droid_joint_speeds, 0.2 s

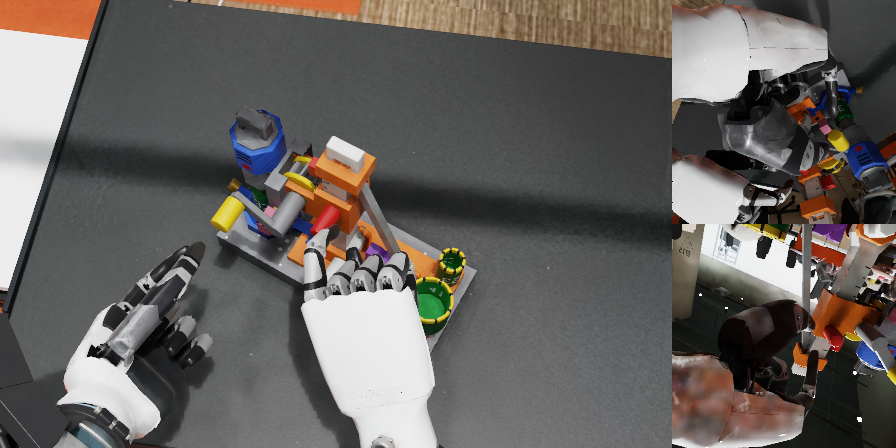R joints -21 -19 65 17 -79 55 -45, 343 -2 160, 95 18 -27, 15 49 86, 26, tips 10 84 182, 0 125 182, -11 82 116, -28 85 117, -46 87 119. L joints 3 31 -17 -45 -88 4 73, 313 111 176, 92 -39 0, -19 -45 87, 31, tips 6 -79 184, -4 -128 181, -16 -84 118, -33 -83 117, -51 -87 118. Camera 93 -33 765, 40 6 -91, 14 -99 0

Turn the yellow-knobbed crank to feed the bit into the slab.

[0.09, -0.07, 0.06, -0.19, -0.09, 0.08, 0.13, 0.64, 0.000, 0.000, 0.000, 0.000, 0.000, 0.000, 0.000, 0.000, 0.000, 0.000, 0.000, 0.000, 0.000, 0.000, 0.000, 0.00, 0.00, 0.00, 0.00, 0.00, 0.00, 0.00, 0.62, 0.000, 0.000, 0.000, 0.000, 0.000, 0.000, 0.000, 0.000, 0.000, 0.000, 0.000, 0.000, 0.000, 0.000, 0.000]
